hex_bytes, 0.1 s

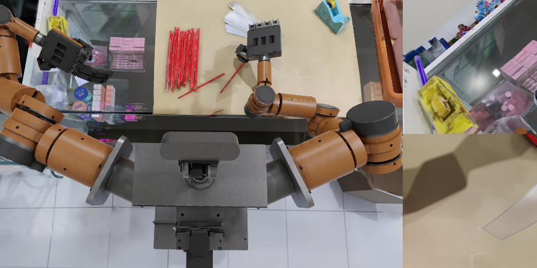R 231 1181 633, 12 99 1, -61 8 -79, 28, tips -94 -77 146, -102 -121 145, -68 -125 143, -37 -91 43, -19 -109 35. L -510 1180 591, -1 82 57, 100 0 0, 151, tips -94 46 167, -183 207 115, -159 231 111, -37 90 43, -19 109 34. Camera 1270, 0 98 22, 100 0 0

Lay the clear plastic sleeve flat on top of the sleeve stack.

72E733809800800800D30800800800800800800800800800800800800800800800800800800800800800000800800800800800800800800800800800800800800800
